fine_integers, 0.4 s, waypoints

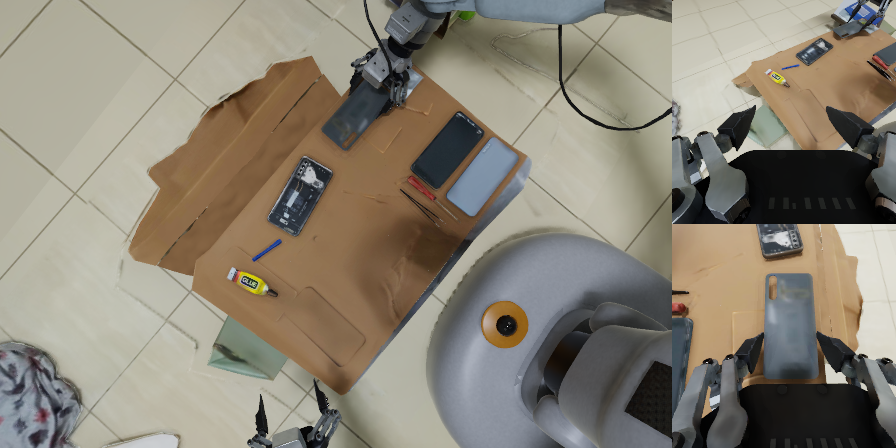R 594 -220 26, 8 57 -82, 99 -14 0, 72. L 417 306 162, 57 -45 -68, -61 -79 0, 92. Camera 476 66 966, 3 -5 -100, -83 -55 0
59417,-22045,2617,-20112,-17480,-6357,7174,41665,30567,16177,25223,-8624,10901,9220

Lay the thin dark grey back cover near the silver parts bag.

59708,-22563,1438,-19969,-17573,-6313,5898,41673,30550,16187,25229,-8635,10917,9220
